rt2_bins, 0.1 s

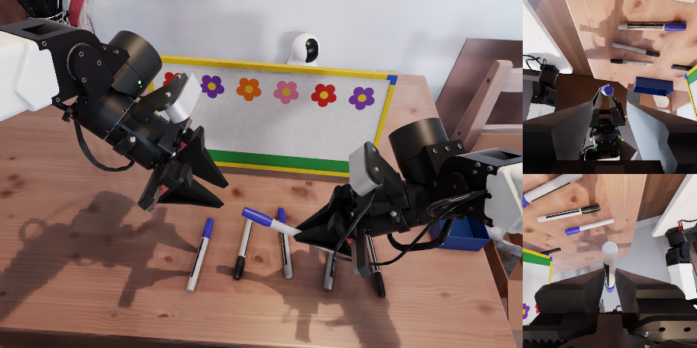R 264 -65 160, -2 84 -54, -96 13 23, 12. L 288 53 212, -13 -74 -66, 99 -5 -15, 35. Camera 2 -11 586, 65 1 -76, 5 -100 3

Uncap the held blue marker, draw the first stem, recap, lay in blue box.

0 128 127 129 129 128 130 255 128 126 128 128 129 126 155
